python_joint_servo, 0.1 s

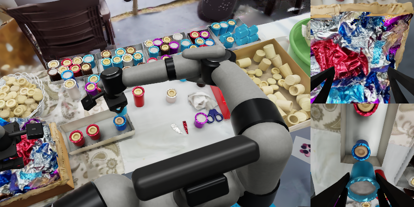R joints -72 9 -76 -97 3 69 -67, 401 72 149, -3 0 -100, 99 14 -3, 43. L joints -82 97 -86 -112 3 7 -67, 301 401 208, 0 -1 -100, -100 -5 0, 88. Camera -73 86 900, 50 -18 -85, -33 -94 0
right.servo_j([-1.250, 0.164, -1.320, -1.690, 0.059, 1.198, -1.173])
right.gripper.move(0.043)
left.servo_j([-1.424, 1.693, -1.494, -1.956, 0.055, 0.131, -1.177])
left.gripper.move(0.088)

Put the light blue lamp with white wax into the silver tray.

right.servo_j([-1.199, 0.015, -1.312, -1.594, 0.039, 1.289, -1.134])
right.gripper.move(0.037)
left.gripper.move(0.090)
